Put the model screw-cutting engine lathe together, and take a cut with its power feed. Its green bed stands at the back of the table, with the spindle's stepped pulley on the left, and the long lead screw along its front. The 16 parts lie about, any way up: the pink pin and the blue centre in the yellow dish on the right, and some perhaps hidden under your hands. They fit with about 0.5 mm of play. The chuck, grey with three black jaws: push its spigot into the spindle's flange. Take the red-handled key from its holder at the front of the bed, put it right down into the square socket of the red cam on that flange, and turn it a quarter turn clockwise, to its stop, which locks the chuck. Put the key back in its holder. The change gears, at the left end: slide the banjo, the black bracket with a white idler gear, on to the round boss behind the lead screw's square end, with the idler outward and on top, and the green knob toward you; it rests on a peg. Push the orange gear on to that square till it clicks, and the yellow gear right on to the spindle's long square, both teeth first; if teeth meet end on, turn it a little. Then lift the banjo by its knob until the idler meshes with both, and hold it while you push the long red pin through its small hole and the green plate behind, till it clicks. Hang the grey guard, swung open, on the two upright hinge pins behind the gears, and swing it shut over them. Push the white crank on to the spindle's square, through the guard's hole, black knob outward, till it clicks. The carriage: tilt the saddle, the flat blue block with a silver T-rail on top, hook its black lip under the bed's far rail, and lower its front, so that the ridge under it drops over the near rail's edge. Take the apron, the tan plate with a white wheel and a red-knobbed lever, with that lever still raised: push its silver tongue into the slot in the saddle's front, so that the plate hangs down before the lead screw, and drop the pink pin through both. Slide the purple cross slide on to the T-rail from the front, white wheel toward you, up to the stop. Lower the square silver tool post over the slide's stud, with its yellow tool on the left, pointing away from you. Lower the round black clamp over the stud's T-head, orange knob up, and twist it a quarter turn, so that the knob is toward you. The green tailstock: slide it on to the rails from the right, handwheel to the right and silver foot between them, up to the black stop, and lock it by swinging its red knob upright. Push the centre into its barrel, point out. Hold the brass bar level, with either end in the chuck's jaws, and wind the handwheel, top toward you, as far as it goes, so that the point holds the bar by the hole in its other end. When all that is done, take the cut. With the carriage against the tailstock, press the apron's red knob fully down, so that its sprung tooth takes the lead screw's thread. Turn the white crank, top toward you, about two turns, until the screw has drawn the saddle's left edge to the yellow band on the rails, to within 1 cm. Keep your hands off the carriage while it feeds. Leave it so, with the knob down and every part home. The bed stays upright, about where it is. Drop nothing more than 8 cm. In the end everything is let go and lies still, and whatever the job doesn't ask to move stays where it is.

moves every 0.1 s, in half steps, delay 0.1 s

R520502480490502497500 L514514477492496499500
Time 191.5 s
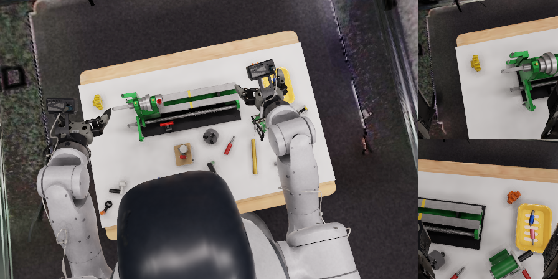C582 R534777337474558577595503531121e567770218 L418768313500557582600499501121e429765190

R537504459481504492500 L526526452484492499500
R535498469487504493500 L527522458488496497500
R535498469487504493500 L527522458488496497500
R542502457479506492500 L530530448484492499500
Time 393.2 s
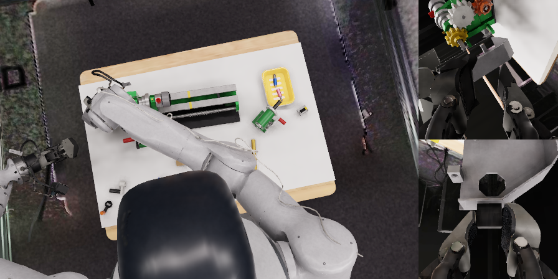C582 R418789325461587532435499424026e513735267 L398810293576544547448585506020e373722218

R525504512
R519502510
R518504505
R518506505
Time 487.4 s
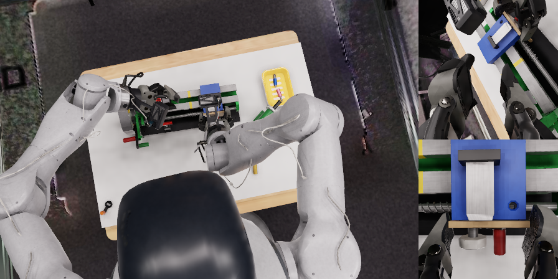C582 R504825322490574566599502514076e556713292 L478788322584554508467562429024e396724250

R497496508
R497496508
R497496508
R500500500
hold
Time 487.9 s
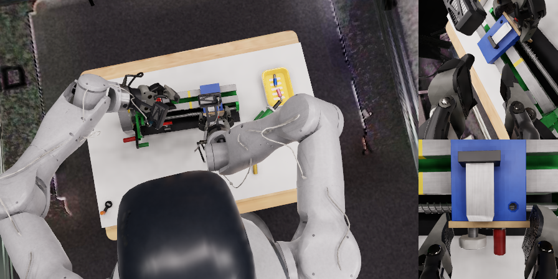C582 R504825322490574566599501514076e556713292 L478788322584554508467562429024e396724250

hold
hold
hold
R500500500498500500514
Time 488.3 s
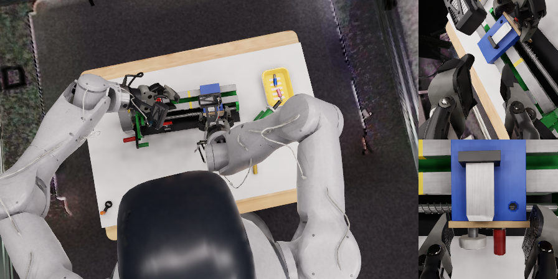C582 R504825322490574567599502514076e556713292 L478788322584554508467562429024e396724250

R500500500498500500507
R500498502500500500505
hold
hold
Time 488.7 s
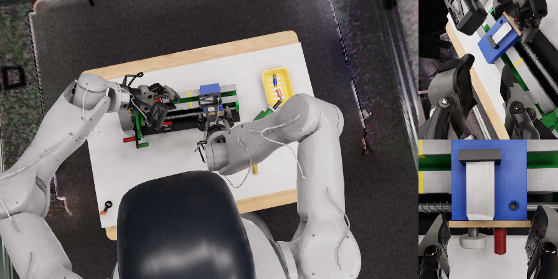C582 R504825322490574566599502514083e557713292 L478788322584554508467562429024e396724250

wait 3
R503482484
R505464466
R511450467492498499500
R518442477488498499500
R549434514480496494500
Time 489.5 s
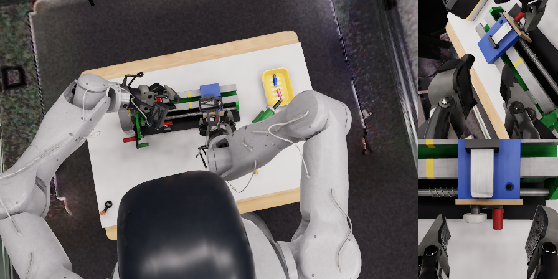C582 R506818316489576564599501515083e560706293 L478788322584554508467562429024e396724250

R574436534469492491500
R582448555477496492500
R574468552484498495500
R571484542482498495500
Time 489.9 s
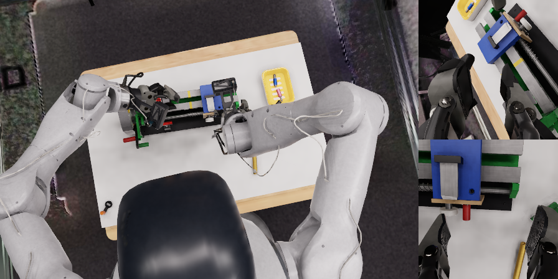C582 R518808321490587547598500520083e570688291 L478788322584554508467562429024e396724250

R548488530490500495500
R548494532492500495500e527488490
R556504527484496497500e529492488
R573502540484498495500
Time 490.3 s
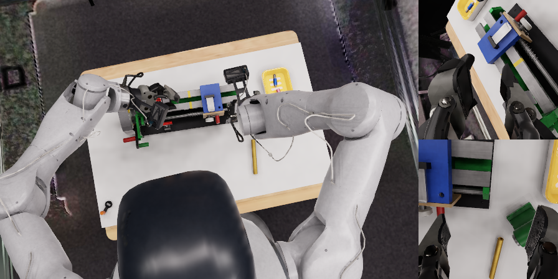C582 R528807326491592538597500523083e575681289 L478788322584554508467562429024e396724250

R548498530490500495500
R548502528490500495500
R556510529484496497500
R571512540485498493500
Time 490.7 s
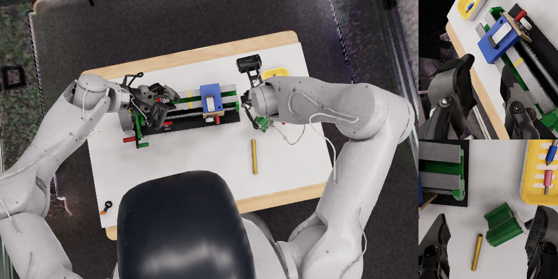C582 R539808332493596528597500526083e577680288 L478788322584554508467562429024e396724250

R548508528490500495500e512514499
R542518521488498495500e510526503
R548530522482496497500
R562534533480496494500
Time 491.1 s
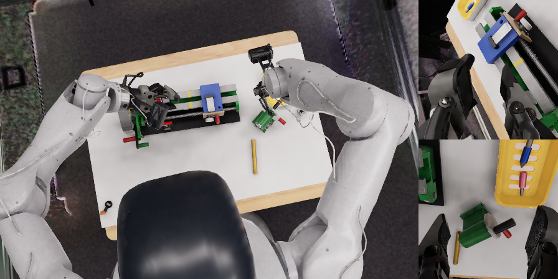C582 R549810337495598517596499528083e578683288 L478788322584554508467562429024e396724250

R542524521488498495500
R531532515490498495500
R525542508486496495500
R527544510486498495500
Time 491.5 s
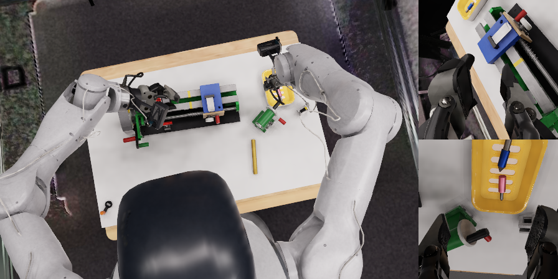C582 R558816341498600507595500530083e575691290 L478788322584554508467562429024e396724250

R517538507488498497500
R513530507492498497500
R508522503
R500518500
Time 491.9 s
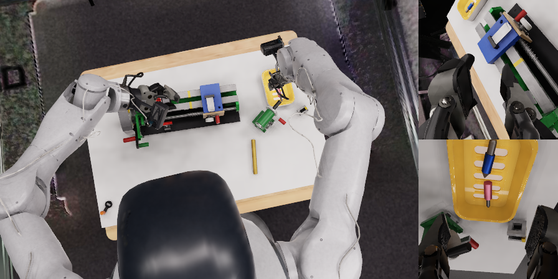C582 R562822343500600501595499532083e572700292 L478788322584554508467562429024e396724250

R496518498
R496518498
R496518496
R496518496
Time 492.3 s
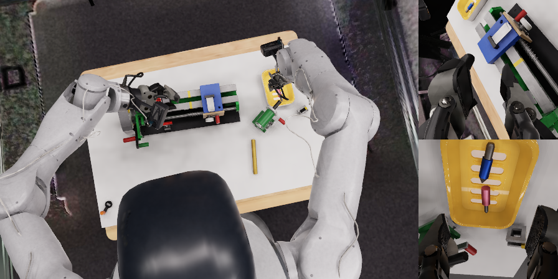C582 R562825343501600500595499532083e571703292 L478788322584554508467562429024e396724250

R496518498e502522498
R496512498e504518498
R498506496
R502502498
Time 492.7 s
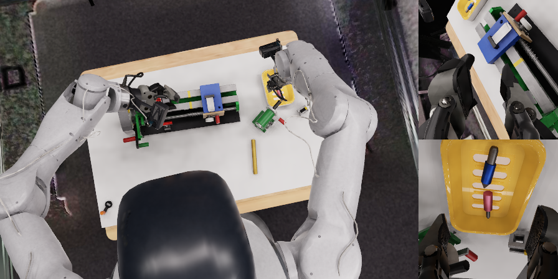C582 R562828343500600500595500532083e571706292 L478788322584554508467562429024e396724250

hold
hold
R500502496
R500502496
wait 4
R500502498498500500460
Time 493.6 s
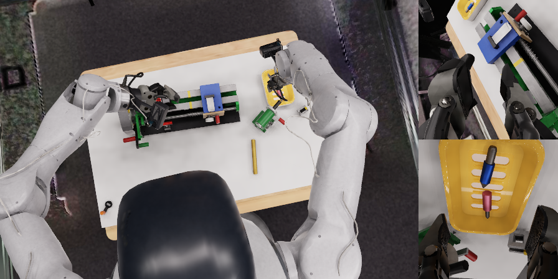C582 R562828343500600500595500532083e571706292 L478788322584554508467562429024e396724250

R500502498498500500460
R500500502500500500460
R496498502500500500473
R496498502500500500485
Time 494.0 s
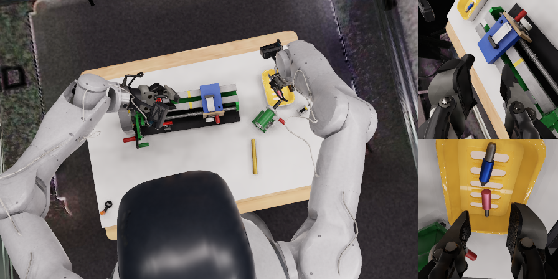C582 R562828343501600499595500532034e571706292 L478788322584554508467562429024e396724250

R498500504500500500495
hold
hold
hold
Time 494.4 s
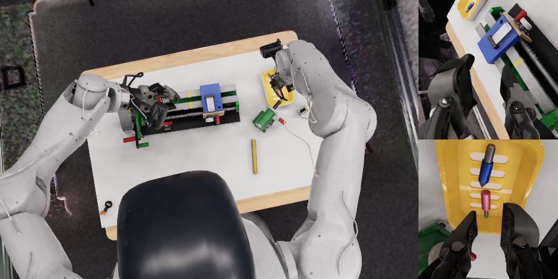C582 R562828343501600499595499532024e571707292 L478788322584554508467562429024e396724250

R496504500
R496510498
R496514498
R496516498
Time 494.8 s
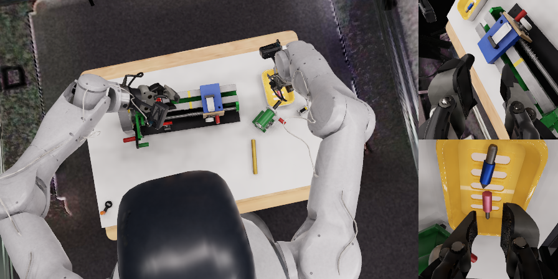C582 R562829343501600499595500532024e570708291 L478788322584554508467562429024e396724250

R496516500500502500500
R498516500
R498514500
R498512498
